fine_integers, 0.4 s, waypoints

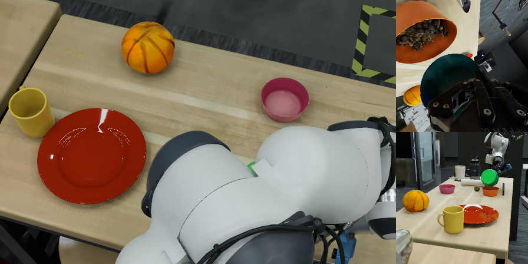R 301 -180 146, 17 89 -42, -75 39 53, 8. Camera -85 -57 1110, 51 0 -86, -1 -100 0
30078,-18029,14592,-8338,20913,12113,833

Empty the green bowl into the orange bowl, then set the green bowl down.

30125,-17975,14576,-8310,21086,12057,0
